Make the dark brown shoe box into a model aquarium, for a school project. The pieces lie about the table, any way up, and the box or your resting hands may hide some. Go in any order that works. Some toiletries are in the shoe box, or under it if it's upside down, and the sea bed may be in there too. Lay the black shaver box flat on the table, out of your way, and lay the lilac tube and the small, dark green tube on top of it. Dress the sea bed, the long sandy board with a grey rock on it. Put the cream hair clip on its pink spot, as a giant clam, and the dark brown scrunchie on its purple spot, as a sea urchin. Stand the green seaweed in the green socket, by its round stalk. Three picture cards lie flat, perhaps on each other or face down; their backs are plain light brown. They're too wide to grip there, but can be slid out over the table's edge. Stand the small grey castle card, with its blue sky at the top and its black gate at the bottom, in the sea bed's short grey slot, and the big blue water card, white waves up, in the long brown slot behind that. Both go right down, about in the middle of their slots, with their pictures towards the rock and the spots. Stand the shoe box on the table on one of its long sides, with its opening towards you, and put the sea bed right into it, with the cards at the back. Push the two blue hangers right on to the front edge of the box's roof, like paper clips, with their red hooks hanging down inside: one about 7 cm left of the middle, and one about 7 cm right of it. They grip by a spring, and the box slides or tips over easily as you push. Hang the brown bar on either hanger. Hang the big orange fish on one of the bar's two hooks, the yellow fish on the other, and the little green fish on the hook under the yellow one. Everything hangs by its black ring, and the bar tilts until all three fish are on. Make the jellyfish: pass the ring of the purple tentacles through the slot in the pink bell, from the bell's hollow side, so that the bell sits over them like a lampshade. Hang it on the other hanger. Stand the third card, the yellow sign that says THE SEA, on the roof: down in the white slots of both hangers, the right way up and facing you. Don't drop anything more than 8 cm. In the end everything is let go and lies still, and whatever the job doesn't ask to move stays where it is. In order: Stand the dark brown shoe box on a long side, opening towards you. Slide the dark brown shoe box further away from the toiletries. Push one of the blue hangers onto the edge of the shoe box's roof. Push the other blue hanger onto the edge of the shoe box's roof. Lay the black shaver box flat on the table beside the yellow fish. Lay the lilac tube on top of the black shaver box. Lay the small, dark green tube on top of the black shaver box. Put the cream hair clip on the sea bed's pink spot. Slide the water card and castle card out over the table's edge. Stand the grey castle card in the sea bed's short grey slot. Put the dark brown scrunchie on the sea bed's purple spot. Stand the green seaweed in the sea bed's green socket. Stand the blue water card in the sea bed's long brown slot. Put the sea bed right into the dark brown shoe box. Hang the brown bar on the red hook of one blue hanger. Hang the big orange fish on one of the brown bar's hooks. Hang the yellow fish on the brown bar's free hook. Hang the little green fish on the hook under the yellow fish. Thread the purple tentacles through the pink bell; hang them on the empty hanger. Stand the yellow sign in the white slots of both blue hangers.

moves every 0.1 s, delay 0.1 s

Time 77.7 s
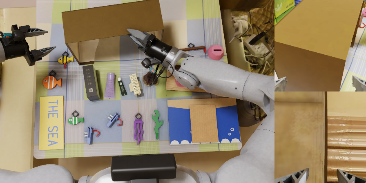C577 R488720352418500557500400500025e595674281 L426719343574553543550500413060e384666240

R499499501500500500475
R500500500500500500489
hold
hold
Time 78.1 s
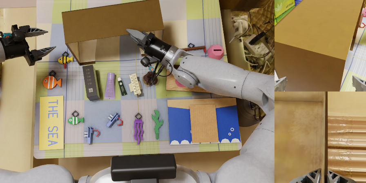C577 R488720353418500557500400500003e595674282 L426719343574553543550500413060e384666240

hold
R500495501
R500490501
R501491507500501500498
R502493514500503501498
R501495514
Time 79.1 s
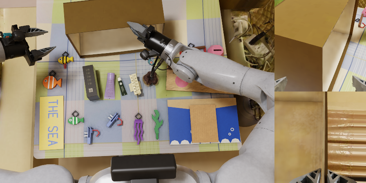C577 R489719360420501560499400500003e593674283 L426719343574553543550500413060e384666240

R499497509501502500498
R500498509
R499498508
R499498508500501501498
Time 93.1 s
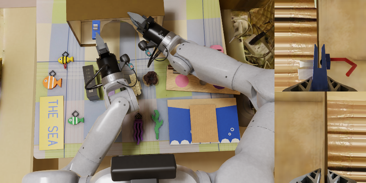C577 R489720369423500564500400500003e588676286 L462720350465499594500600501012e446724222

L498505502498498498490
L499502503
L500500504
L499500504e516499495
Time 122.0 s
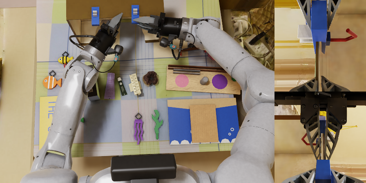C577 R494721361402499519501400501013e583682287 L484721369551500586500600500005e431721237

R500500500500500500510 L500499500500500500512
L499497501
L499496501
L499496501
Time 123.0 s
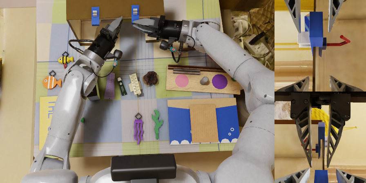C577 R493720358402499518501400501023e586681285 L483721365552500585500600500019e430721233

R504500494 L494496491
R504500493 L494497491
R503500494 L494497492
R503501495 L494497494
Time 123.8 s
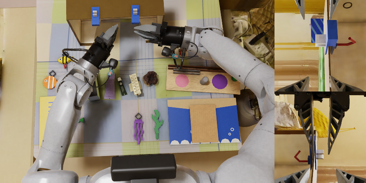C577 R495715351402499518502400502023e594677282 L480716356552500585500600500019e426720225

R503500501 L498498501
L498497501
L498497501
L498497501
L498497501
L498497501
L498498501
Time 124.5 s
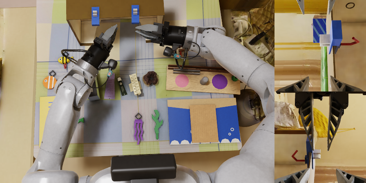C577 R496714350402499519501400501023e595676281 L480715355552500586500600500019e425719224

L499498501
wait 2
L506498500499502502500e495498506
L521497499498509507500e482491519
L536501494495516515500e467481535
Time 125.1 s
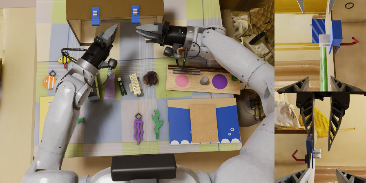C577 R496714351402499519501400501023e595676281 L481715355554503584498600498019e423718226

L534512487492520524500e456468544
L516524482490519530500e451456544
L488535481488514533500e453448537
L465538483488508532500e459447526
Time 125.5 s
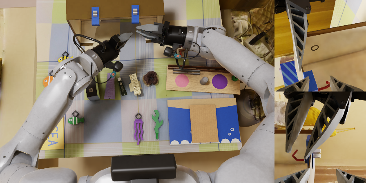C577 R496714351402499519501400501023e595676281 L491723349566536565463592487019e406705241

L455531487490503527500e469454515
L465519492493501517500e481470507
L485506497498500507500e493487502
L497501499
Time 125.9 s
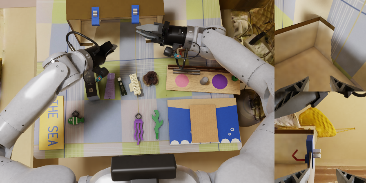C577 R496714351402499519501400501023e595676281 L477734344554564555436574477019e395690247

hold
hold
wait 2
L500504497499501502500e500499502
L499513489496504508500e500495507
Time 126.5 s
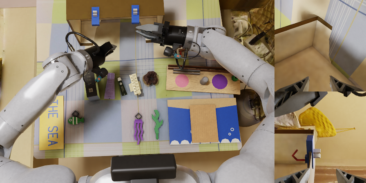C577 R496714351402499519501400501023e595676281 L477735344553565555435573477019e394689247

L497524479492506516500e500491513
L490530472490508522500e500486518
L480530469490509526500e500482520
L467527470490509530500e500480519
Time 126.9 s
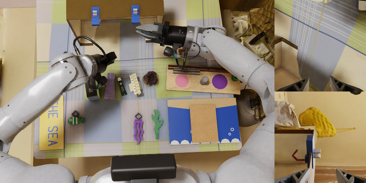C577 R496714351402499519501400501023e595676281 L473746334537583541417550475019e394685252

L459521473492508530500e500479518
L457512479494506527500e499480514
L461506484495505523500e500484511
L476501491497503514500e500490507
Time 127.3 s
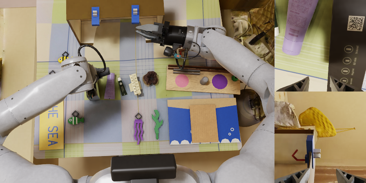C577 R496714351402499519501400501023e595676281 L455754323502596527402508480019e394677258

L492499497499502505500e500495503
hold
hold
hold
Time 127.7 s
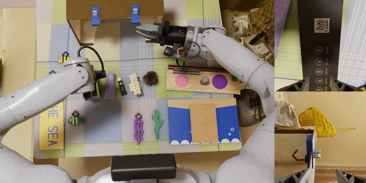C577 R496714351402499519501400501023e595676281 L451754321495596526402500482019e394675260

hold
L501505495500500499540
L502510491500500499540
L501512488499500500527
L501512489499500500508
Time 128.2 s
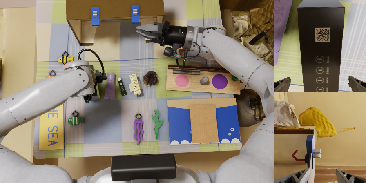C577 R496714351402499519501400501023e595676281 L452756319496597526402500482056e393675259

L500512491
L500513492
L500514497
L500514501
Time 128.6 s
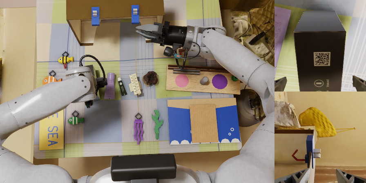C577 R496714351402499519501400501023e595676281 L452761316496597525402500482061e393677258

L499512503
L499510502
L500505501500500500460
L500502500500500500460
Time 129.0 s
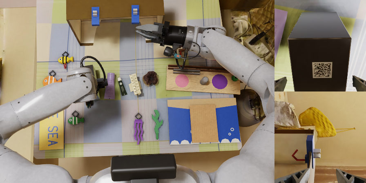C577 R496714351402499519501400501023e595676281 L452765317496597525402500482053e394678258

L500501501501500500460
L500501501501500500460
L500501500500500500460e500497503
L500501500500500500460e501496503
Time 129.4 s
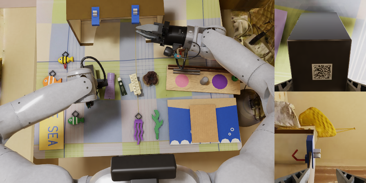C577 R496714351402499519501400501023e595676281 L452765317496597526402500482041e394678258

L500490500
L500480500
L500462503
L500450504
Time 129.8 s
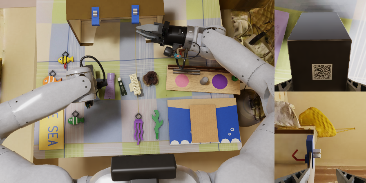C577 R496714351402499519501400501023e595676281 L452760315496597524402500482041e393675259

L501442506
L500440505
L500438505
L500438506e496470504
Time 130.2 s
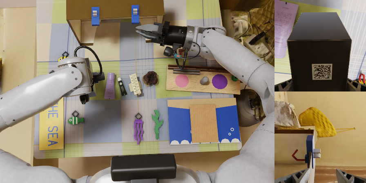C577 R496714351402499519501400501023e595676281 L452738315496597523402500482041e391668258

L501462506e498478504
L498485506
hold
hold
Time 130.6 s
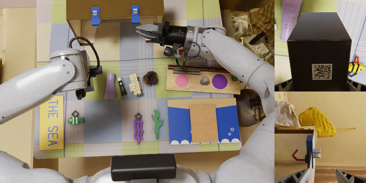C577 R496714351402499519501400501023e595676281 L452725317496597526402501483041e390661258

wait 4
L501501501e501501501
L503504502500499498490e500501500
L505507503500499496490e500502499
L506511505499498493490e499503497
L507515506499497491490e498505495
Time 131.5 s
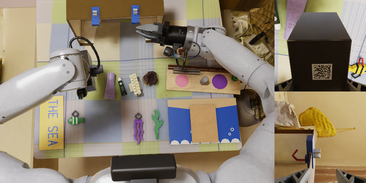C577 R496714351402499519501400501023e595676281 L454727317500597526402505481041e389662258

L507518507499497490490e498505494
L509520507499497489490e498506494
L508521509500496488490e497506493
L507523509500495487490e497506491
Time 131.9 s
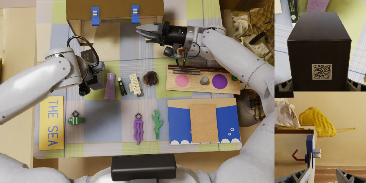C577 R496714351402499519501400501023e595676281 L458734321515595526405521478041e389664256

L504524510500495486490e496506490
L503524511501495486490e496506489
L500523510502494486490e496506489
L498523509502494486490e496506488
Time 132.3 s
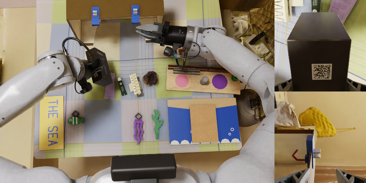C577 R496714351402499519501400501023e595676281 L461742326533589531413542473041e387666252

L494523508502495487490e496506488
L491522507503495487490e496505488
L488521504504495487490e496503487
L485520502504495488490e496503487
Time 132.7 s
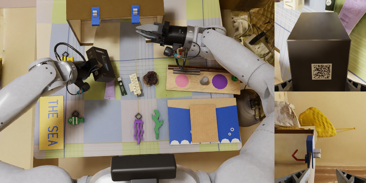C577 R496714351402499519501400501023e595676281 L460750330549578539426561470041e386668247

L482518500504496489490e497503487
L481516497504496489490e497502488
L480514494504496490490e497501488
L479513492505497491490e497500489
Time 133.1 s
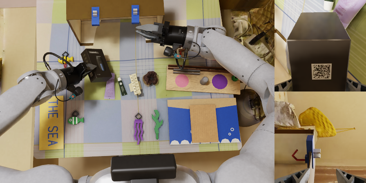C577 R496714351402499519501400501023e595676281 L454755330559565548440575472041e385669242

L478510490505498492490e497500489
L478509487504498493490e498500490
L479506487504499493490e498499491
L481505486503499494490e498499492
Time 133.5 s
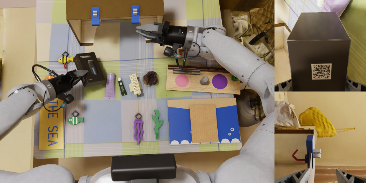C577 R496714351402499519501400501023e595676281 L447758326565553554450584477041e384669237

L482505485502499495490e498499493
L485503486503500495490e499499494
L486502488503500496490e499499495
L489502489502500497490e499499496
